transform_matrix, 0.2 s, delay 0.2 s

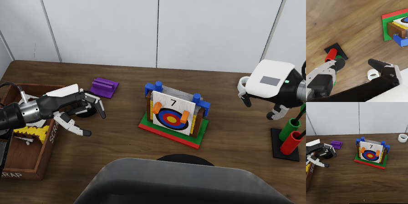R 416 -227 254, 12 -8 -99, 59 81 1, 42, tips -5 109 185, -5 171 180, -14 122 115, -33 124 111, -52 128 109. L 391 185 207, -43 -78 -47, 76 -58 27, 43, tips 10 110 183, 8 172 178, 17 123 114, 36 124 110, 55 128 108. Camera -3 21 815, 61 2 -79, 4 -100 0
right matrix: -0.799 0.589 0.121 0.416 0.584 0.808 -0.076 -0.227 -0.143 0.010 -0.990 0.254; gripper: 0.042; thumb: -0.005 0.109 0.185; index: -0.005 0.171 0.180; middle: -0.014 0.122 0.115; ring: -0.033 0.124 0.111; little: -0.052 0.128 0.109
left matrix: 0.482 0.765 -0.427 0.391 0.240 -0.584 -0.775 0.185 -0.843 0.271 -0.465 0.207; gripper: 0.043; thumb: 0.010 0.110 0.183; index: 0.008 0.172 0.178; middle: 0.017 0.123 0.114; ring: 0.036 0.124 0.110; little: 0.055 0.128 0.108

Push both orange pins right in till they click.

right matrix: -0.801 0.586 0.122 0.416 0.581 0.810 -0.075 -0.227 -0.143 0.011 -0.990 0.255; gripper: 0.050; thumb: -0.005 0.110 0.185
left matrix: 0.228 0.805 -0.548 0.382 0.304 -0.593 -0.746 0.211 -0.925 0.004 -0.380 0.227; gripper: 0.050; thumb: 0.010 0.111 0.183
